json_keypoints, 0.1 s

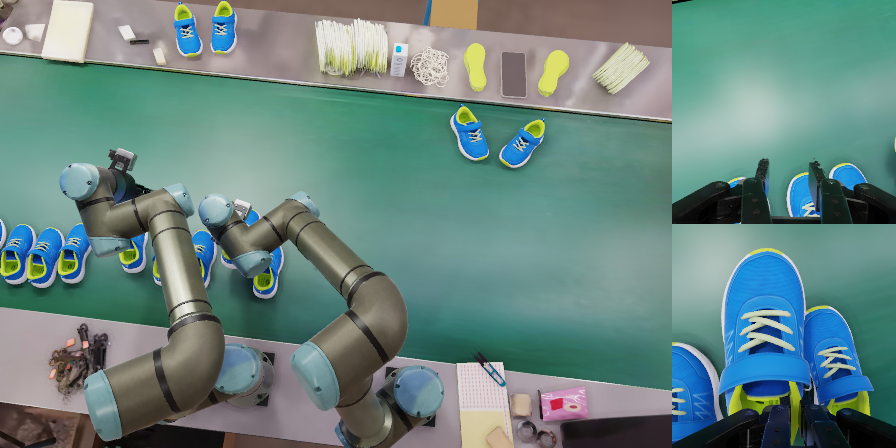R 309 264 91, -1 -5 -100, -24 -97 5, 8. L 399 509 229, 33 -9 -94, -26 -97 0, 35. Camera -132 -39 1714, 32 4 -95, 12 -99 0
{"right": {"points": [310.1, 270.0, 210.7, 312.6, 277.6, 90.1, 306.0, 250.1, 91.6]}, "left": {"points": [359.7, 519.0, 342.2, 391.7, 481.8, 229.2, 405.9, 535.3, 229.2]}}

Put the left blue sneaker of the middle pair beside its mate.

{"right": {"points": [266.9, 275.2, 209.7, 267.6, 278.8, 89.4, 266.4, 258.9, 90.4]}, "left": {"points": [359.9, 519.2, 342.2, 391.9, 481.9, 229.2, 406.1, 535.5, 229.2]}}
